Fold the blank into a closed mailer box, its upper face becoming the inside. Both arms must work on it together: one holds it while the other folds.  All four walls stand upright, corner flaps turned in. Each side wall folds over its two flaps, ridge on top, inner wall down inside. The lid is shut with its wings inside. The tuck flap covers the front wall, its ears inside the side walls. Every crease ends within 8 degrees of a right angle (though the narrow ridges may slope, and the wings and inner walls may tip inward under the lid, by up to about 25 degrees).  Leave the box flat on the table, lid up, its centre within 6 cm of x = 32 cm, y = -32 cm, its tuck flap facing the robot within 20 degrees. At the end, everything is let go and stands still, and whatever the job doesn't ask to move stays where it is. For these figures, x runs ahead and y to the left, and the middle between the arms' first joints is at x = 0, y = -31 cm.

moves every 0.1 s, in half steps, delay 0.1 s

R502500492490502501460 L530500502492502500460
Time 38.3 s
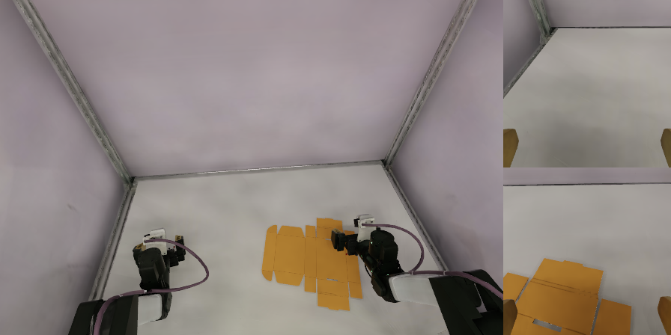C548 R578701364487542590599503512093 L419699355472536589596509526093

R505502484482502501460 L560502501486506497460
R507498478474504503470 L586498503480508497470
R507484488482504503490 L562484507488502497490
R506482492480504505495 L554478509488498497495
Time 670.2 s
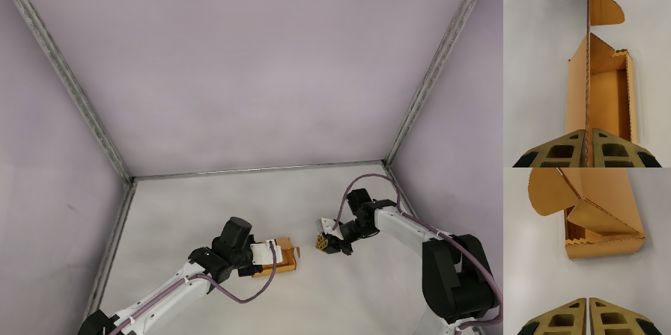C548 R546697345426568494494502600000 L505687337555573541514540410001

hold
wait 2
R498504498 L502506496502500500500
R494508496 L503512490504500500500
R492510494 L503518484506500500500
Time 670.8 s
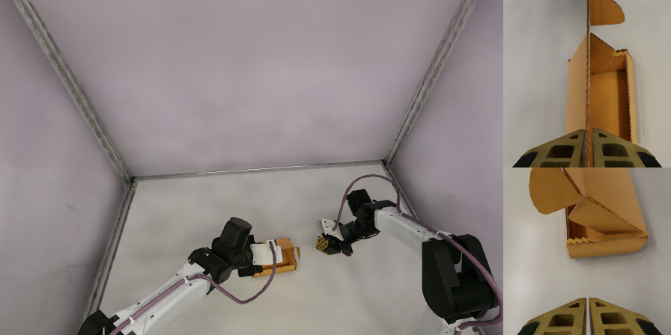C548 R546698344427568493494503600000 L505687336555572541514540410001

R492508500 L503520486508498502500
R488504501508500500500 L503518490510498503500
R486502503508500500500 L502516494512498501500
R486498505510498501500 L500512498510496501500
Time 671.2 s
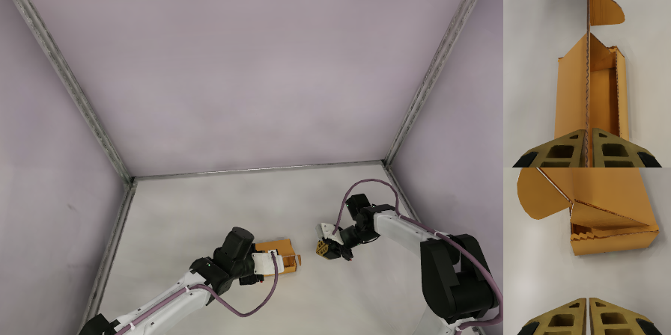C548 R546701342427568492494506600000 L506691332555572542513543411001

R488496507510500501500 L500510502510496501500
R488496505510500501500 L500508502508496500500
R488496503510500501500 L500508502508498500500
R490492507512500501500 L500510502508498500500
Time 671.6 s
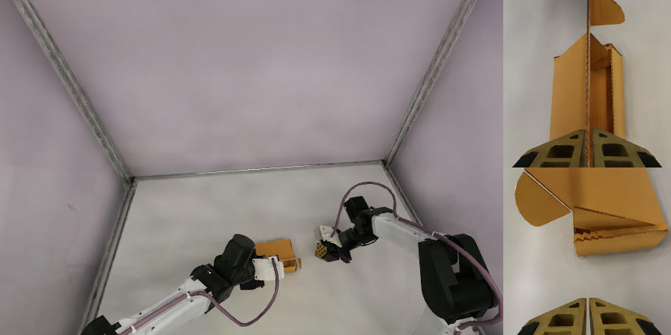C548 R545703341427568491494506600000 L506693331555570545513546412001

R491486512512500501500 L500510502506498500500
R491482514512500501500 L500506504506498500500
R491482514512500501500 L500500508
R491482514512498501500 L500498508
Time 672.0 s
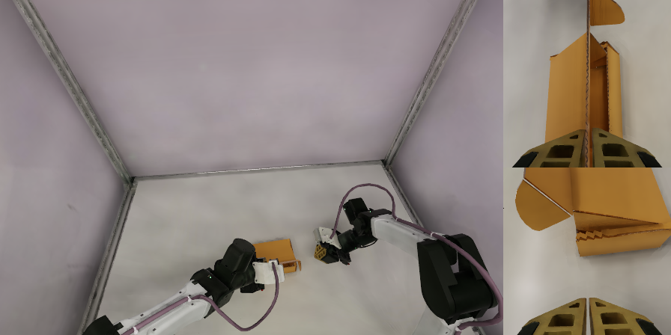C548 R545704340427568491494507600000 L506695330555570546513548413001

R493482512512498501500 L498498508
R497484510510500501500 L498500506
R499488510508500500500 L498500504
R500494506 L498502504
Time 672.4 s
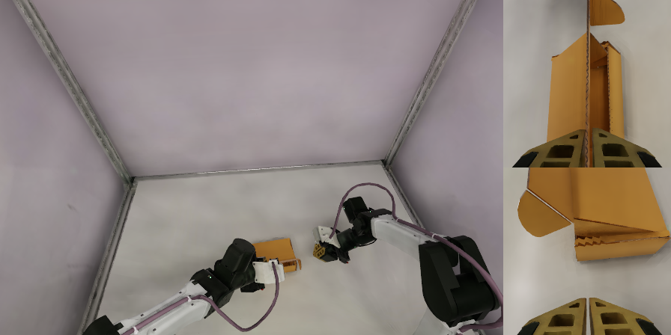C548 R544702341426567494494503600000 L506694331555569547514549414001

hold
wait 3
L498504500
L498508500
L500510500
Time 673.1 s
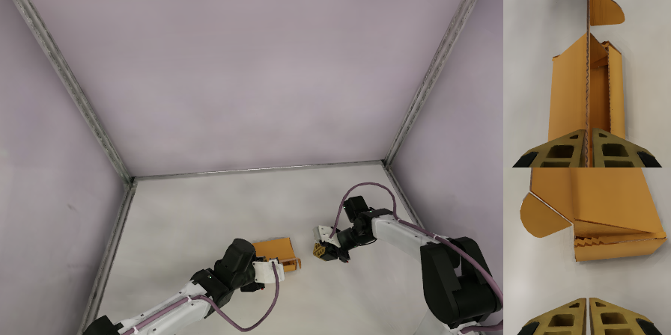C548 R544702342426568494494502600000 L506694331555568548514549414001

L500510500
L500510500
L500512498
L500512498
